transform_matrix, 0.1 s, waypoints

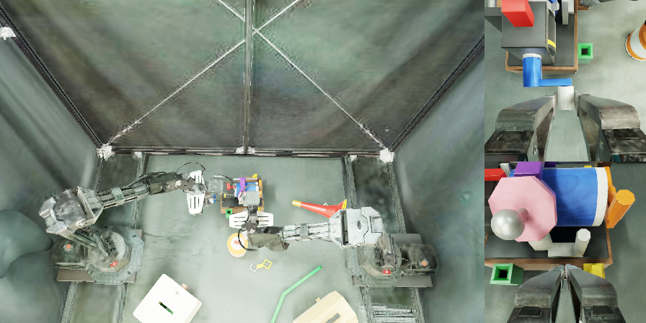R 161 -14 69, 65 5 -75, 5 -100 -3, 0. L 185 132 103, 3 -42 -91, -100 -5 -1, 15. Camera -229 12 1245, 45 0 -89, 2 -100 1
right matrix: 0.755 0.054 0.654 0.161 0.024 -0.998 0.054 -0.014 0.656 -0.025 -0.755 0.069; gripper: 0.000
left matrix: 0.047 -0.999 0.027 0.185 -0.906 -0.054 -0.421 0.132 0.422 -0.005 -0.907 0.103; gripper: 0.015

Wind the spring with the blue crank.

right matrix: 0.766 0.053 0.641 0.160 0.040 -0.999 0.035 -0.018 0.642 -0.002 -0.767 0.057
left matrix: 0.048 -0.998 0.029 0.188 -0.904 -0.055 -0.424 0.129 0.425 -0.006 -0.905 0.096; gripper: 0.011
